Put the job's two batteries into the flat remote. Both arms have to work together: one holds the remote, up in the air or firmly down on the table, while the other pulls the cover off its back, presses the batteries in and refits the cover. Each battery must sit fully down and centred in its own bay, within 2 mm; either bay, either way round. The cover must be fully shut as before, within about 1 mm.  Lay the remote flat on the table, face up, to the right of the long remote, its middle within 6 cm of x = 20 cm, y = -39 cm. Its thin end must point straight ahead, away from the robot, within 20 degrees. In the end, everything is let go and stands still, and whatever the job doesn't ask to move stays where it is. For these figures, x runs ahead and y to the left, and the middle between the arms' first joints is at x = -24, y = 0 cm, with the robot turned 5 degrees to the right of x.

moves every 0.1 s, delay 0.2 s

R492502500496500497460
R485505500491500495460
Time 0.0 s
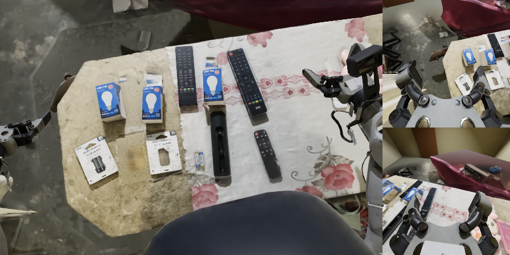C576 R573670334456524587589501545116e606694214 L405670302507556582600496495121e408681187

R475504501488498492460
R470505502485498490474
R467503502485498489486
R466502502485498489495
R467503502485498489500
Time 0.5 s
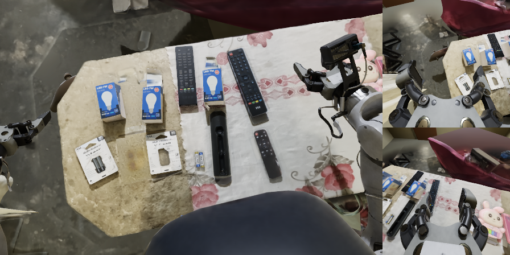C576 R562675334460549577589502545066e610690227 L405670302507556582600496495121e408681187

R468503503485498489500e510465559
R468503504485499489500e512455559
R473504505485499487500
R471504504485499488500
R474504505485500488500
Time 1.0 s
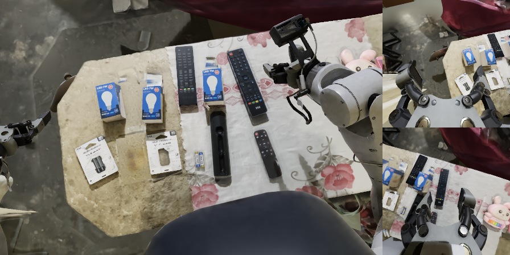C576 R543680334469579553588502548065e612670257 L405670302507556582600496495121e408681187

R473504504485502488500
R471503504486503489500e473434541
R480499504493502492500
R480500504494503493500
R472507497489505493500
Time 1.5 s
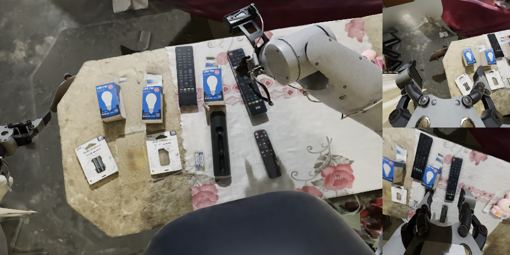C576 R531683334483592534589500545065e607645276 L405670302507556582600496495121e408681187

R472506497491504494500
R472504497493506494500
R469508494492509494500
R469508494493507494500
R469509493494508495500
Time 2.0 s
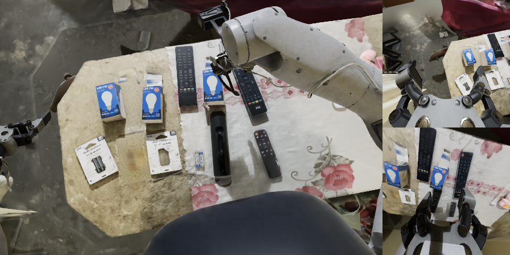C576 R516688332496599517594499533065e588632284 L405670302507556582600496495121e408681187

R468510491494511495500
R469510490494510495500
R470512491495510495500
R470515491496511495500
R472516491496509496500
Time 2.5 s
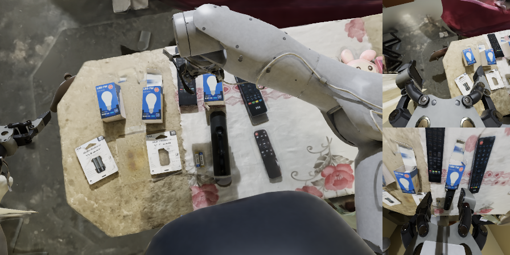C576 R501694328505600505599494515065e567628286 L405670302507556582600496495121e408681187

R482510494497505497500
R492513497498503498500
R497516499
R499518499e496502499
R499515498e496498499
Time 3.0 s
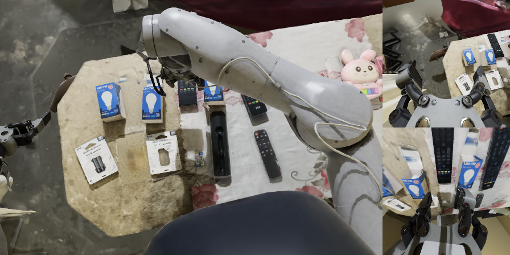C576 R494701326508600500599492508065e555628284 L405670302507556582600496495121e408681187

R501509502
R500507502
R500508500
R500509499
R499508499e495495498
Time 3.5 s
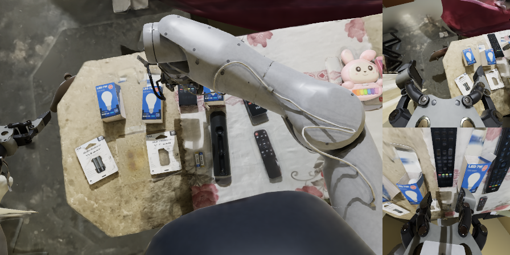C576 R494706326509600501599491508065e554629284 L405670302507556582600496495121e408681187

R499507500e494493498
R502502504
R501500503
hold
hold
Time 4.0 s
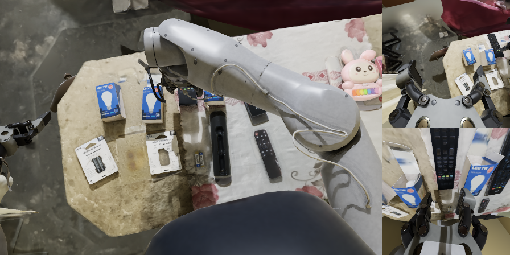C576 R494709326509600500599491508065e552629283 L405670302507556582600496495121e408681187

R499502500500501499500
R499505500
R499506499500501498500
R500507499e490498496
R500508499500500498500e490497496
R502505503501499497500
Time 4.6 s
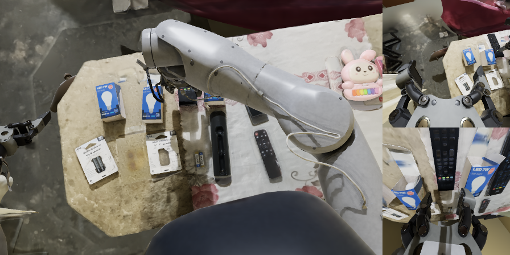C576 R494711326511599500599489506065e550630283 L405670302507556582600496495121e408681187

R500505502
R500507500
R501508499
R501508500
R501508500
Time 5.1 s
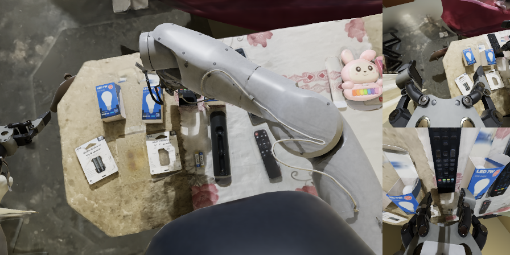C576 R494714326513599500599487507065e547630282 L405670302507556582600496495121e408681187

R501508500e497497499
R501508500e497496499
R503506503
R502504502
R501506500
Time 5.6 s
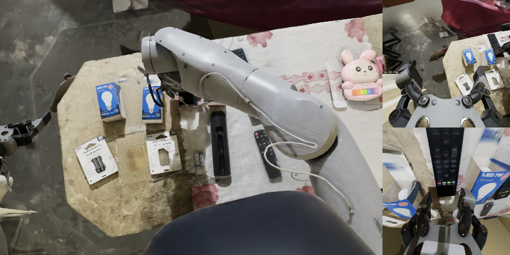C576 R494717326513599500599487507065e546631281 L405670302507556582600496495121e408681187

R501508500
R501507499
R501507499
R501507499
R499505499500500504500
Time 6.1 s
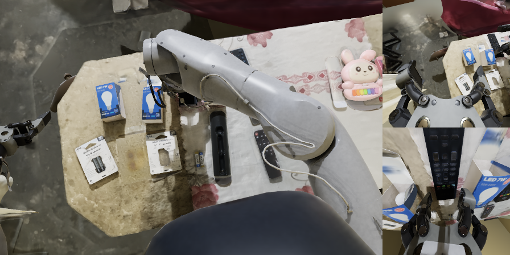C576 R495720326513599501599487507065e547631282 L405670302507556582600496495121e408681187

R497502500499500507500e513494506
R498500499498501508495e516492507
R500498503500500507495
R501499501500500505495
hold
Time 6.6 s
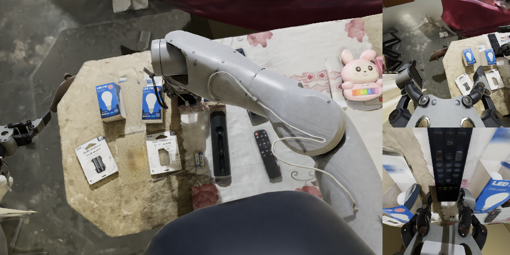C576 R493721326502600500600498507061e551631283 L405670302507556582600496495121e408681187

R501499500500500500460
R500499500500500500460
R500499500500500500460
R500499501500500500460
R500499501500500500460
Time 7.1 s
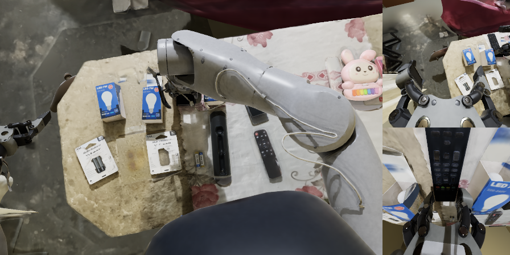C576 R493721326501600500600499507054e553631284 L405670302507556582600496495121e408681187

hold
hold
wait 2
R500500500500500500514
hold
hold
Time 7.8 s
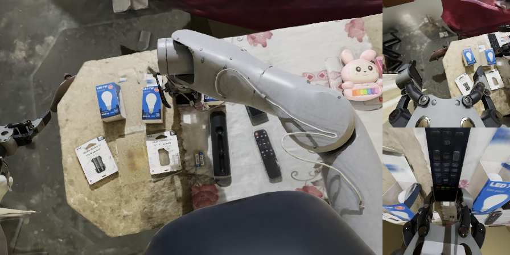C576 R493721326501600500600499507059e553631284 L405670302507556582600496495121e408681187

R500500500500500500493
R500500500500500500491
R500500500500500500494
hold
hold
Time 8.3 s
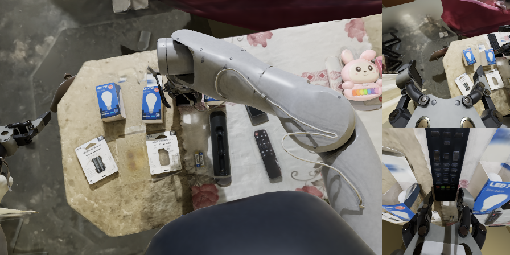C576 R493721326501600500600499507058e553631284 L405670302507556582600496495121e408681187

hold
R500500500500504500500
R500500500500507500500
R500501499500505500500
R500502499
R500502498499500500460
R500502498499500500460
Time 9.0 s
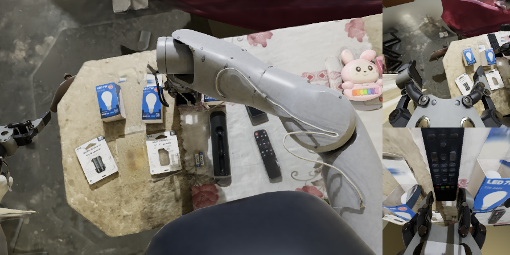C576 R493721327501600501600499501058e554631284 L405670302507556582600496495121e408681187

R500502499499500500460
R500501499500500500460
R500501499500500500460
hold
hold
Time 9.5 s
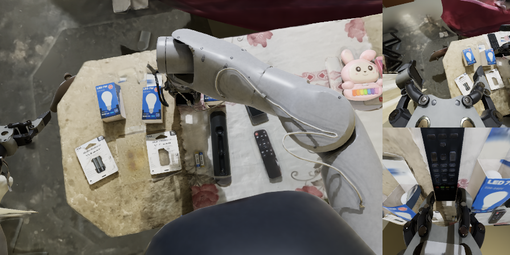C576 R493721327501600500600499501052e554630284 L405670302507556582600496495121e408681187

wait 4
R500487499
R500473499
R500461502501500502490 Le489489490
R501457504501500504490 Le486485487
R501457502501500505490 L500503499
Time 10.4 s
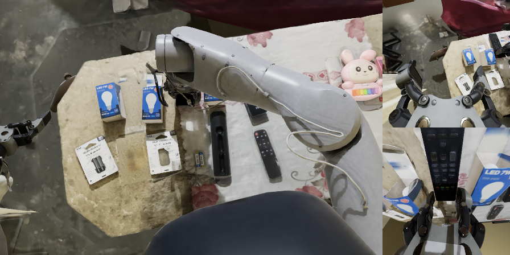C576 R493714325500600499600500501052e556627284 L405669302507555583600495495121e408680187

R501471503501501504490
R501473499500501510490e527480502
R502470494499500516490e545481503 Le488486490
R507466495500500519490 Le487484489
R506469493499501520490 L499502499
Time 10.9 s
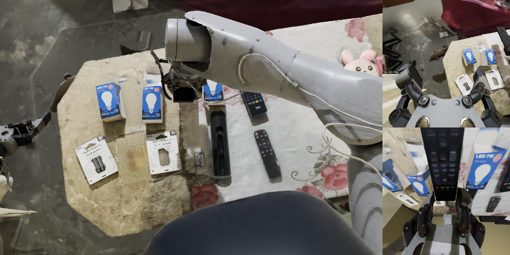C576 R493699322485599497599515502052e568619285 L406669302507556583600495495121e405677184

R505472491499501520490
R505474492499501520490e547499493
R506476491498501520490e544500491
R508476494499501518490 Le492490493
R506477493499501519490 Le492490493
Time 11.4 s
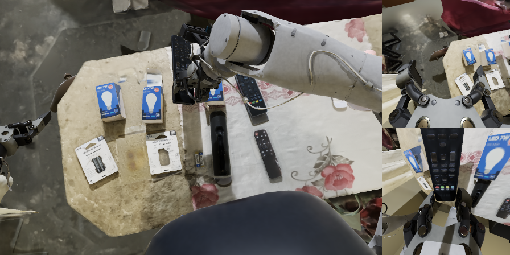C576 R494686316451587494587549501052e593619282 L405670302507556582600496495121e402674182

R505479492498501520490
R506481492498501519490
R506482494498501519490
R506483493498501519490
R507486494498501519490
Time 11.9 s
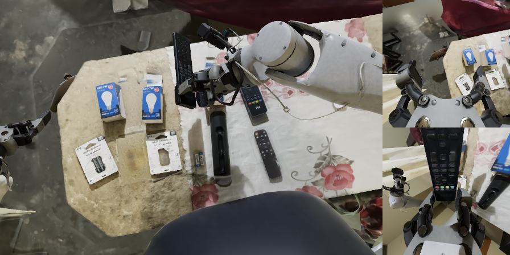C576 R496675311422562492562578499052e611625275 L405670302507556582600496495121e400672182

R506486493498501519490 L512495499497501497460
R506487493497501519490 L524490498493502494460e484482510
R505488494498500517490e515520488 L532484499492503493460e478474514
R505491495498500514490e512519490 L533483498491504493477
R504491496498501512490 L531484498492504493489
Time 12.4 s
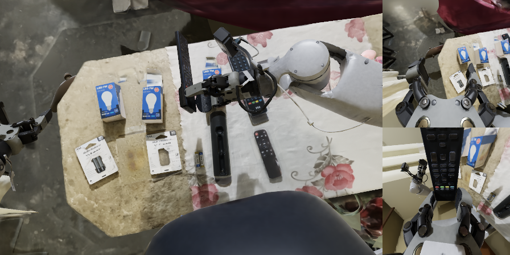C576 R498668307406533491533594497052e620633269 L415667300514564575599485494074e395666186

R504491495498501512490 L531483500493503492500e483471517
R504490495499500513490 L533483500492503492500e482467517
R503492495499500512490 L528485498492503494500
R503492496499501512490 L530484499492503493500
R503490495498500513490 L533483499491503492500e494481526
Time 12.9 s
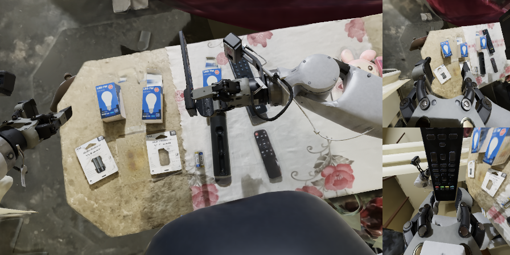C576 R499664304401513490513599495051e624639265 L430661298527572564596471493067e389655195

R504491495498500513490 L532483500493504492500e495480523
R504492496499501512490 L529484499493503493500
R504492496499501513490 L532484498491503492500
R503491495499500512490 L533484499492503492500
R502492495498500512490 L532483500493503491500e501485524
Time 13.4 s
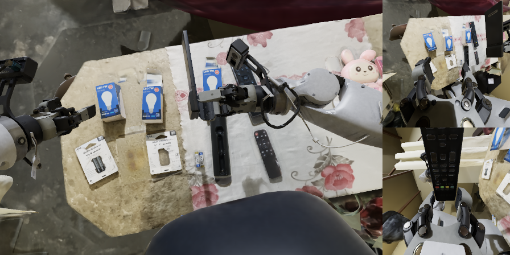C576 R501659301401486491487599493051e624644264 L448654296541577548589455495067e389648209

R502490495498500513490 L534483499492504491500e501483522
R502492495499500512490 L529485499492503493500
R502492495499500512490e495517499 L532485499492503492500
R502491495498499513490e494518499 L534484498491503491500
R502492495498500513490 L532485498492503492500
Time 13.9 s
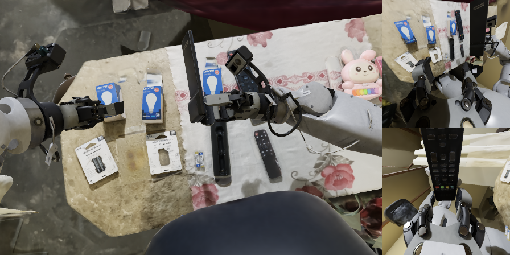C576 R502654298407464491465593491051e622650264 L464647294555576533581441499067e392644221

R502492495499500513490 L532485499492503492500
R502490494499500513490 L534485498491503491500
R501491495498500512490 L532486498492503492500e509490519
R501491495498499512490e492521496 L533488498493503492500e508490517
R502492495499500511490e491523494 L533490499492503493500
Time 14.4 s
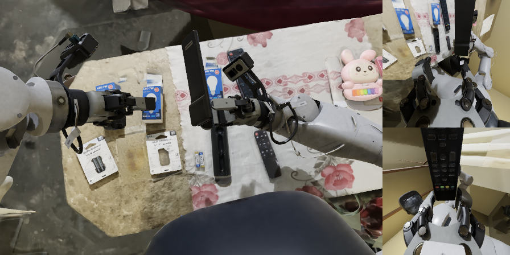C576 R504650294418443492444582489051e619657263 L481640292568571518572430506067e396639231

R502493496499501511490 L531493499493503493500
R501495497499500507490 L518496501496501497500
R499497500 L514503501e501491503
R500498501e499508495 L513507502
Re500510493 L513509500500501500500
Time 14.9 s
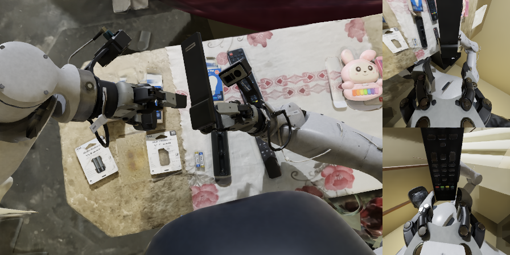C576 R505648293425434492435575488051e616664262 L492639292573567510566426511067e399635236

L511507499
R499498502 L509507500e499493500
R499498501 L508505500e497489498
L504504500
Re500510493 L504503500
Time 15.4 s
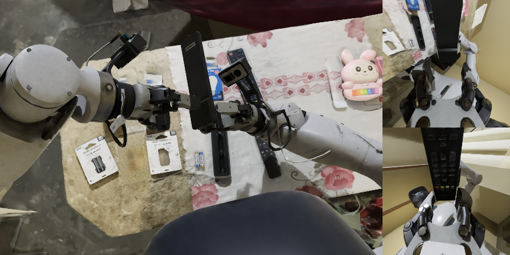C576 R505647293426434492435575488051e616666260 L497642292574567509566426511067e399634237

Re500511492 L505503500500500499500
L507504500e499491499
L505503500e497487498
hold
hold
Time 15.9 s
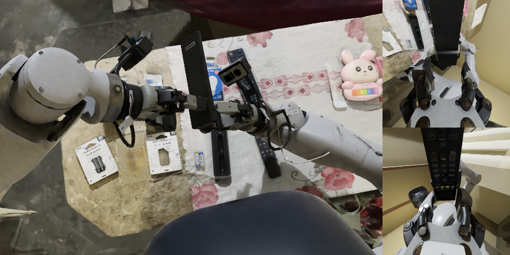C576 R504648293426434492435575488051e616668259 L499644292574566509565425511067e399632237

hold
hold
hold
hold
hold
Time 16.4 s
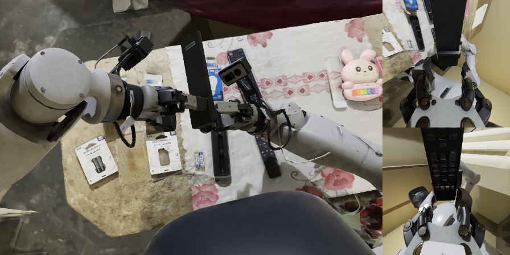C576 R504647293426434492435575488051e616668259 L499644292574567509566425511067e399630237

hold
L503503500
L506505501
L508507500499501501500
L506505499e500488501
L504504501e499485499
L502504503
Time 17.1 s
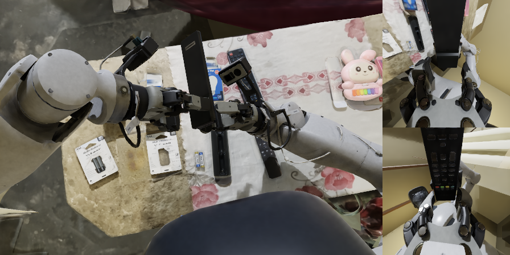C576 R504647293425434492435575488051e616668259 L502646292574567508566426511067e399629237

L504505502
L505505501
L503503499e499489498
L500502499e497485496
L497500501501500501460
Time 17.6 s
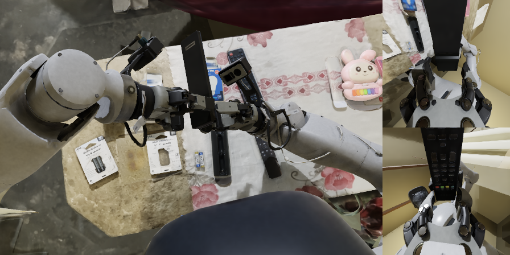C576 R504647293425434492435575488051e616668259 L504647292574567508566425511067e399626237

L499500501500500501460
L500501500500500500460
L500501500500500500460
L500500500500500500460
L500500500500500500460
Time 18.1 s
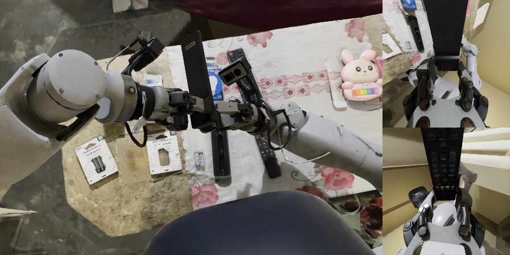C576 R504647293425434492435575488051e616668259 L503647293574567509566426510049e399623237

hold
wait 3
L500501500500500500514
L501501500
hold
L501501500500500500491e500494499
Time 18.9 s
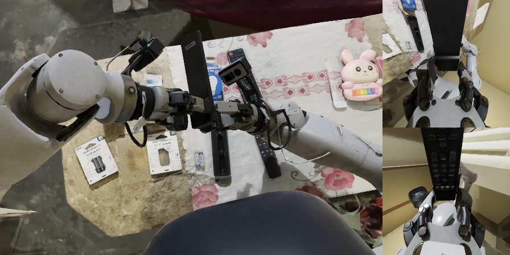C576 R504647293425434492435575488051e616668259 L503647293574567509566426510059e399623237

L501501500500500500460e500494499
L499500500500500501460
L499500500500500500460
L500500501500500500460
L500500501500500500460
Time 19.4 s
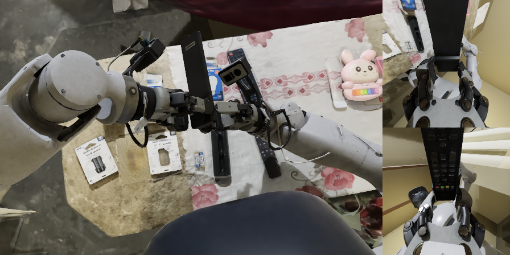C576 R504647293425434492435575488051e616668259 L503647292573567508567426510050e399622237

R499499500
R497497500
R498497500500500500514
R499498499e499505497 Le499495498
R499498498e499505497 Le499495498
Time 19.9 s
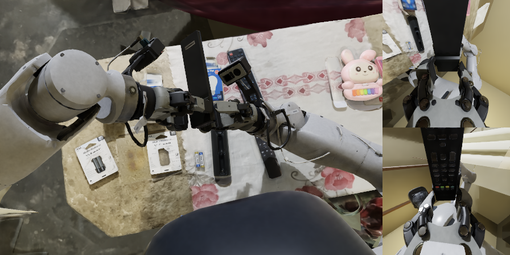C576 R504647293425434492435575488056e616669258 L503647293573567508567426510050e399621236

R500500500500500500491
R499500500500500500489
R499500500500500500492
hold
hold
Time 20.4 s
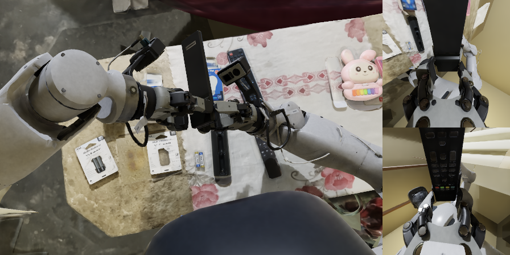C576 R504647293425434492435575488054e616669258 L503647293573567508567426510050e399620236

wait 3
R500500500500500500460
R500500500500500500460
R500500500500500500460
R500500500500500500460
R500500500500500500460
